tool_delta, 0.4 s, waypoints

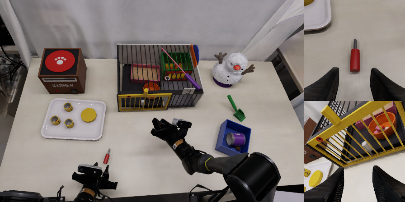R 108 737 315, -46 38 80, 80 58 18, 36. L -115 818 141, 16 64 75, 98 -1 -20, 38. Camera 867, 9 87 48, 99 -10 0

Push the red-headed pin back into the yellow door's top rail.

R500500500500500500501 L500498549501501501499
